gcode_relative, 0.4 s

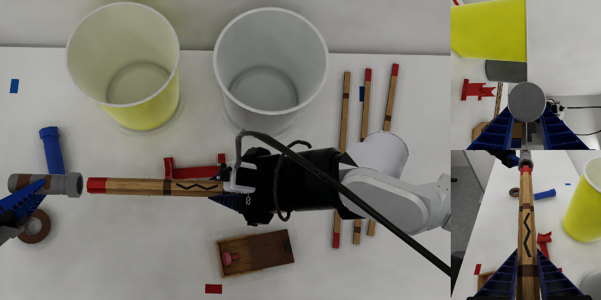R 316 5 221, 1 82 -58, 100 -1 0, 28. L 318 295 224, 71 -71 0, 0 0 100, 35. Camera 183 -17 1034, 24 0 -97, 1 -100 0

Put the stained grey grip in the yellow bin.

T1 G91 G1 X0.0 Y0.0 Z0.0 A0.0 B0.0 C0.0 S12.2
T2 G91 G1 X37.5 Y5.0 Z55.5 A7.8 B-5.0 C-2.3 S21.1
